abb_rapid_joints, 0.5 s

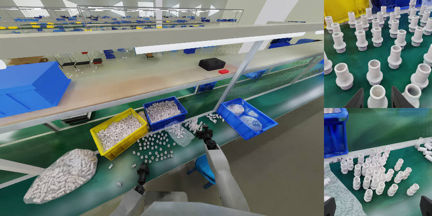R joints 8 -10 -1 91 -1 -20 -1, 600 -311 228, 89 -9 -44, -1 -99 17, 89. L joints -18 25 -34 -73 22 -31 -23, 372 208 37, 96 -4 -27, -4 -100 0, 29. Torso joints -38. Base. Camera 157 61 981, 69 0 -72, 1 -100 1
T_ROB_R: MoveAbsJ [8.0,-9.6,-0.9,91.5,-0.6,-20.4,-1.3], vmax, fine, tool0;
T_ROB_R: g_MoveTo 89.0;
T_ROB_L: MoveAbsJ [-18.1,24.7,-33.6,-72.8,21.7,-31.0,-22.7], vmax, fine, tool0;
T_ROB_L: g_MoveTo 29.3;
Set_torso [-38.0];
Set_base [0.0,0.0,0.0];

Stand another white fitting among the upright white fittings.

T_ROB_L: MoveAbsJ [-23.0,27.5,-31.7,-82.8,27.4,-24.9,-23.8], vmax, fine, tool0;
T_ROB_L: g_MoveTo 29.6;
